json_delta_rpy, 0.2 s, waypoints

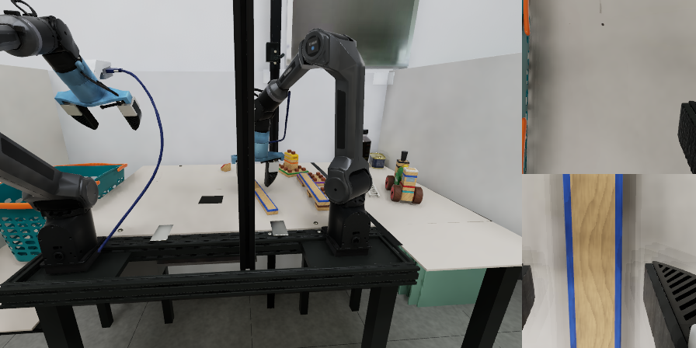R 289 -109 33, 20 5 -98, 19 -98 -1, 59. L 218 272 236, 67 -7 -74, -10 -100 1, 95. Camera -494 -54 318, 95 -8 -31, -9 -100 0

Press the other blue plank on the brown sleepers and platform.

{"right": {"position": {"x": -0.1, "y": -2.0, "z": -13.0}, "rotation": {"roll": 0.0, "pitch": -0.1, "yaw": -0.3}, "grip": 0.63}, "left": {"grip": 1.00}}
